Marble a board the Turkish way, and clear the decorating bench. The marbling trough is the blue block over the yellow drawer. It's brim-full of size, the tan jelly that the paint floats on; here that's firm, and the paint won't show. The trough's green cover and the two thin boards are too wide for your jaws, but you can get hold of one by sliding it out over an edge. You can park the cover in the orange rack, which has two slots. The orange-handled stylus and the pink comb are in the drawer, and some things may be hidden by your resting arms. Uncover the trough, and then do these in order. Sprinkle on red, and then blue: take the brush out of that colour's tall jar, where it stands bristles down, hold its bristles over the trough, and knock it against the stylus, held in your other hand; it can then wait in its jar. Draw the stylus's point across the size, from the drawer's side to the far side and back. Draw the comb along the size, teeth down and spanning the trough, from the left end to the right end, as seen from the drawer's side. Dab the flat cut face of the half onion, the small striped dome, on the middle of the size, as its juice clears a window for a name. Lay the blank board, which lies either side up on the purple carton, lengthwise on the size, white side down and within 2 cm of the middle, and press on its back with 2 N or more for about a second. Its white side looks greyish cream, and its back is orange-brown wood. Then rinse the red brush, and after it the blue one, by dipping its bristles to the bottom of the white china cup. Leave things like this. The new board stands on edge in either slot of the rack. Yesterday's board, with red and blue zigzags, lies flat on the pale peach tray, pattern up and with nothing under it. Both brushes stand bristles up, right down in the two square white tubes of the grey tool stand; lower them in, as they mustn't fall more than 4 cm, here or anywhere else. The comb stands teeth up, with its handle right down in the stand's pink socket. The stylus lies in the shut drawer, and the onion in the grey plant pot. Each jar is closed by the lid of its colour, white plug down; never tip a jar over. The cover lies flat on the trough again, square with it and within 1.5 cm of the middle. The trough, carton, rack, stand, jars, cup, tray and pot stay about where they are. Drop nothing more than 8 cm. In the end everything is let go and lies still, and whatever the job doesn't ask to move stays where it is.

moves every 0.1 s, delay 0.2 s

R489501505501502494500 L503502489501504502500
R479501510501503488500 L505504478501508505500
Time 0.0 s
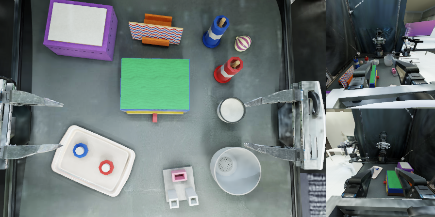C585 R540598250400501499499498600062 L461598250600496496496495400063

R461505519502505478500 L510509458504515510494
R450507526502507471500 L515511444506519513494
R446513532501507467500 L518517439509520518493
R448515534500506466500 L519523441512519521500
R453521534497505466500 L521531449515515524494
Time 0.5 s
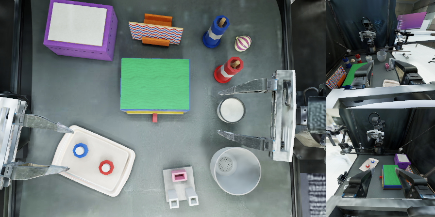C585 R525603259407536508506492600062 L465604233596513477477499403056

R456523533497503466500 L521535455517513525495
R463527533495501467500 L521543468519508526493
R467529532494500467500 L521543478519505526500
R474533531491499467500 L521544494522500524494
R478533530489498468500 L521544505523495523500
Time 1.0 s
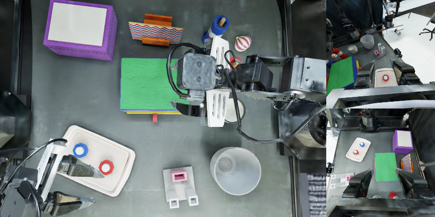C585 R506618274441580508506494600062 L474623216577557471459509409046

R486534529487496470500 L522539518525491519494
R491534528485495471500 L522535526527489516500
R497531524485495476500 L522529534528487512494
R500528520487496481500 L523523538529485509500
R500515510492497490500 L522517540531485505493
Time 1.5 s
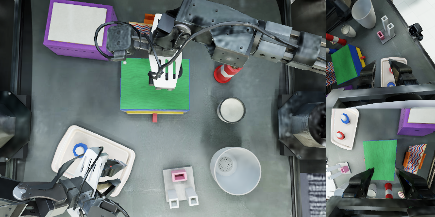C585 R500639288487598487502513599062 L482644225555583508466531411038

R499506504496498497500 L522512540531486502495
R496494500 L522504539532487499500
R495488498500499503500 L522499538532488496500
R496486498501500503500 L521495534533490494500
R496486498501499503500 L521492530534492492500
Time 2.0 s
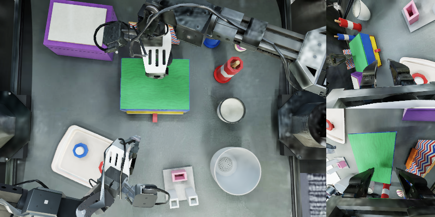C585 R501647291499598479502521598062 L490653242542574552480564426032

R497486498501500503500 L519489524534494490500
R496485498501500503500 L520487519534496489500
R497487498501500503500 L516486511528499490500
R498488498 L513486506522500490500
R498490498 L509486500511501492500
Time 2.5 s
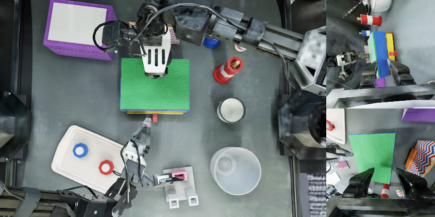C585 R501646291498598479501521598062 L497654255539531587493595470032

R499495498 L506487499504500494500
R499498499 L504487498501500496500
R500500500 L502488497500500496500
L502488497500500496500
L502488498500500496500
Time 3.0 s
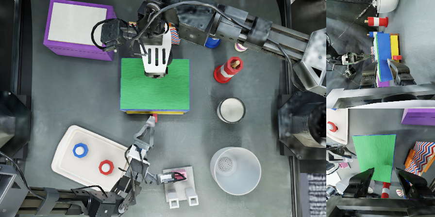C585 R500644291496598480501520598062 L499654256541521589496598479032

L502490498499500497500
L502491498
L501493498
L501496499
L500498499
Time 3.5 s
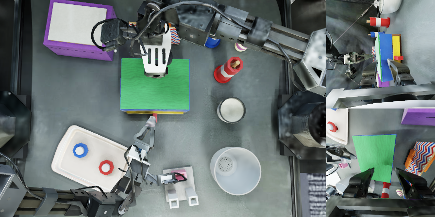C585 R500644291496598480501520598062 L499652256541520589498598479032

hold
hold
hold
hold
R500503499
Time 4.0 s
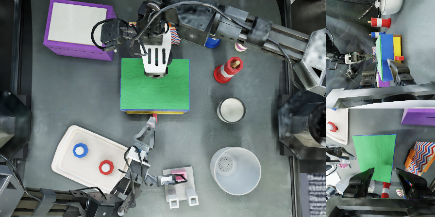C585 R500644291496598480501520598062 L499651255542520589499598479032

R500506499
R501511499
R502515499
R502515498
R502513499
R502510498
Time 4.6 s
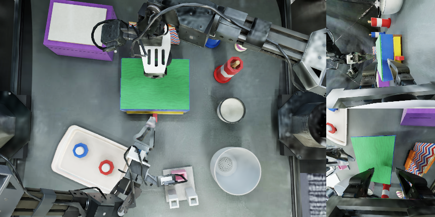C585 R500646291495598481501520598062 L499651255541520589499598479032

R503508499
R503508498
R503508497
R502507499
R501505499
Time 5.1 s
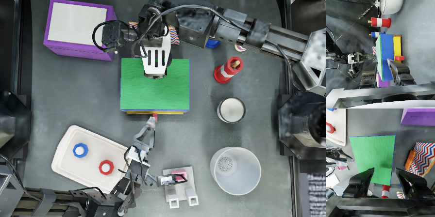C585 R500647291495598481501520598062 L499651255541520589499598479032

R501505499
R501503499
hold
hold
hold
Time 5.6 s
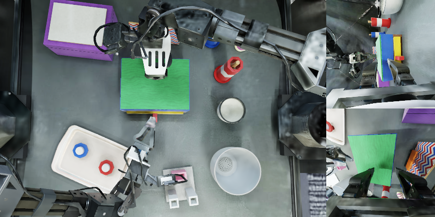C585 R500649291496598480501520598062 L499651255541520589499598479032

hold
R500500499 L501501501
R500500497500500499500 L501501503
R499500494 L502501504
R500500492501500498500 L502502505
R499499494 L502501506
R500500494501500498500 L501502506
R500500493 L501501507501499499500
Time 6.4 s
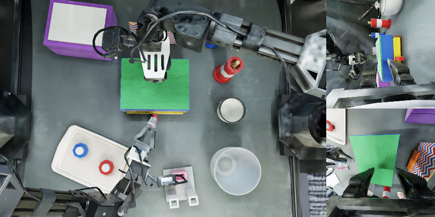C585 R500649288497598480500520598062 L500651255542520588498598479032

R500500493 L500502506
R499500492501501498500 L500502506
R500500492 L499503505
R500500493 L498504505
R500500493501500498500 L499503505
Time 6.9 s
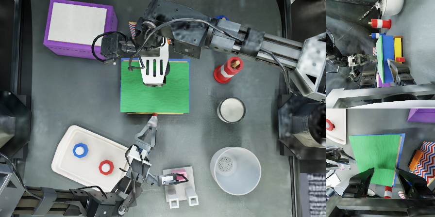C585 R500649286499598481501519598062 L501650256543519588499598479032

R500499493 L499503505
R500500493 L499503505
R499499492501500498500 L499503503
R500500492 L499503501
R500500493
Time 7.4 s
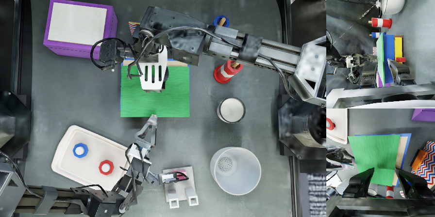C585 R500649283501598482501518598062 L500651257542519589500598479032

R498499494
R499499495
R499499497
R500499498
R500498499
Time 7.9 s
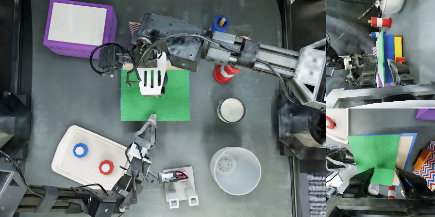C585 R500649280503598482501518598062 L500651257542519589499598479032

hold
R500495502 L501500501500500501494
R499490506 L503500502500499501494
R499476514 L503500503500499501490
R498463523501501501500 L504500504499498500492
R509457520504504504500 L504499502
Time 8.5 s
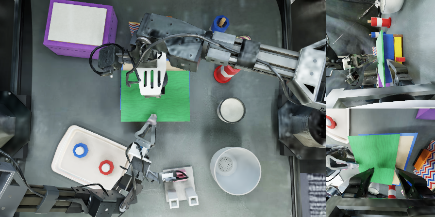C585 R500646280503598482501518598062 L500652258541519589498598480023

R519456514506507507500 L504498500
R532452502510510513500 L503499500
R542451492512512517500 L502499500
R549456488513513521500 L502498500
R553462483513512522500 L502499499
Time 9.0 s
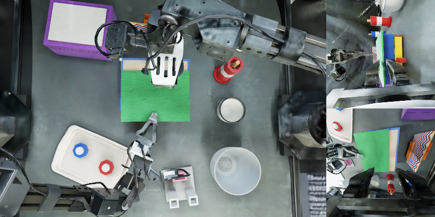C585 R508630284493599490509511599062 L501652258540519590499598479019

R556474481512512524500 L502499500500500500481
R558482482511512525500 L501499500500500500481
R548491485509509521500 L501499500500500500493
R538499489507506517500 L500501500499500500493
R520504495504503509500 L500494499504500500493
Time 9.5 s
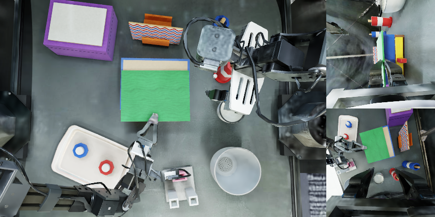C585 R534615275456589513528500596062 L501651258540519590499598480008

R507505500502501503500 L500487498509500500493
R500505502 L500473500513500501494
R498504502 L500462501514501501495
R498505502 L502450511503502500500
R498505502 L502440523492502498500
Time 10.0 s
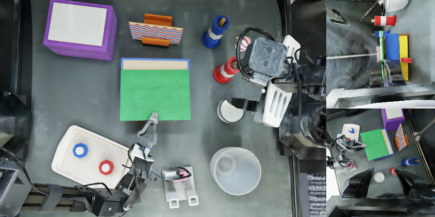C585 R540615273449584517530499595062 L501647259539511591497599489005

R498504502 L501437535483501498496
R498502501 L499442541479500500496
R499501501 L499445543476501500496
L499448544474501499496
L501452547471501498496
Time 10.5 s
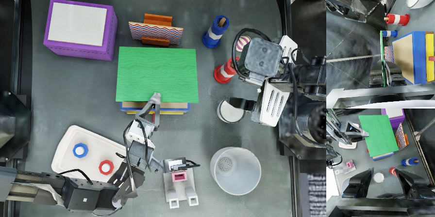C585 R539616273450585517530499595062 L502624271541528587494596472005

L502455549469501498496
L502465552467501498496
L503471553466501498496
L504484553465501497496
L504493553465501497496
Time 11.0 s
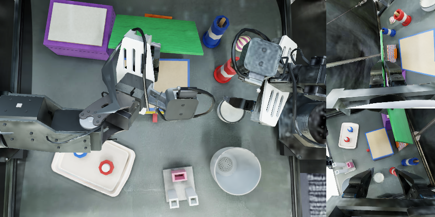C585 R539616273450585517530499595062 L502608296539568562490570429005

L506511552465501498496
L507521551466501499496
L507531547468502499496
L506537544469502499496
L506537535475502499496
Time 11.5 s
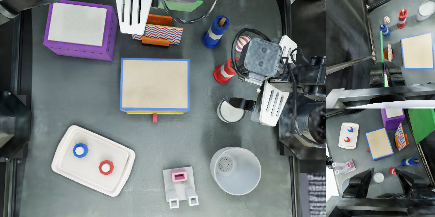C585 R539616273450585517530499595062 L502612318539589525489531406005

L505536527480502499496
L506524513489502498496
L506515504495502498496
L506503497499502498496
L505499496
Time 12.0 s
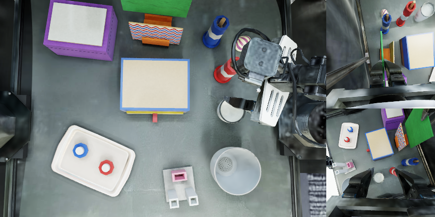C585 R539616273450585517530499595062 L502629332538592496489500401005

L504497497
L504498496
L504498496
L503499496
L502498497
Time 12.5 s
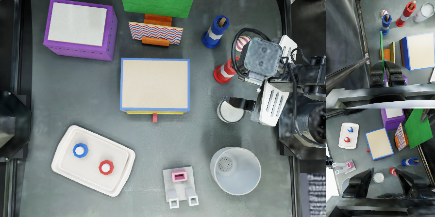C585 R539616273450585517530499595062 L502630332539592495489500401005

L502498497
L502498498
L501499498
L500498499
hold
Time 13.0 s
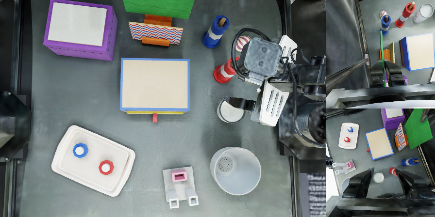C585 R539616273450585517530499595062 L503630332539592495488500401005

L500498500
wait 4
L500501500
L500502500
L500506499499500499496
L500507499
L500506500
L500504500
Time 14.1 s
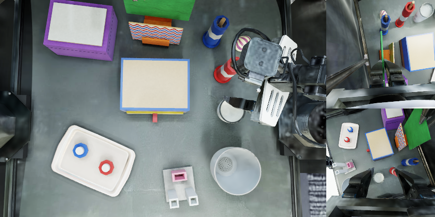C585 R539616273450585517530499595062 L503632331540592494487499401005

L499501500499499499496
hold
L499498501
L498499502
L498498502
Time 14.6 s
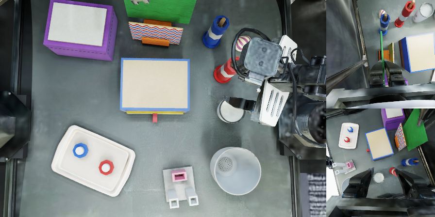C585 R539616273450585517530499595062 L504634331540591493488498401005

L499498503
hold
L499500502
L499500501
L498502502
L498504502
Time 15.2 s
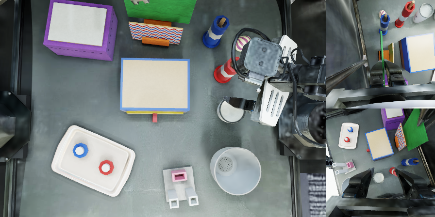C585 R539616273450585517530499595062 L504633331541591493488498401005

L499505501
L499505501
L499504502
L499505502
L500506501
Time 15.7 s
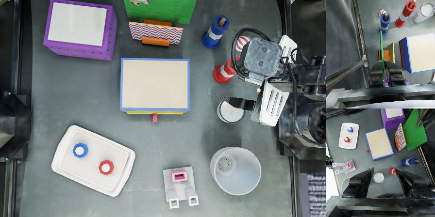C585 R539616273450585517530499595062 L503635331541591493488498401005

L500509500
L499509500
L499509500
L500509499
L500508500
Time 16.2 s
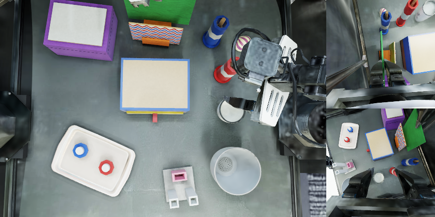C585 R539616273450585517530499595062 L503637331541591494488498401005

L499510500
L500510499
L499510500
L500512500
L500512499
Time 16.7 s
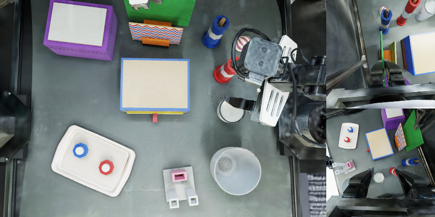C585 R539616273450585517530499595062 L503640331541591494488499401005

L499512499
L500511499
L500510500
L499509500
L499509500
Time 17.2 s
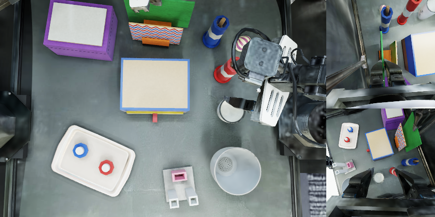C585 R539616273450585517530499595062 L503642331541591494488499401005

L499507500
L499507501
L500506500
L499506500
L501506499
L499506500
L500505500
L499504501
L500503499
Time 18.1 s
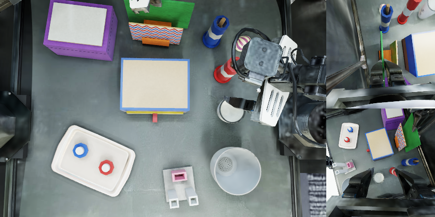C585 R539616273450585517530499595062 L503643331541591494488499401005

L500500500
L500500500
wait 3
L500500500500500499522
L500500500500500499522
L500499501501500499516
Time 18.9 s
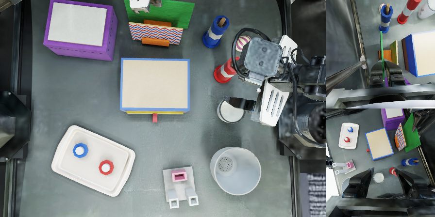C585 R539616273450585517530499595062 L503643331541591493488498401007

hold
hold
L499498501
L498490500
L497483501
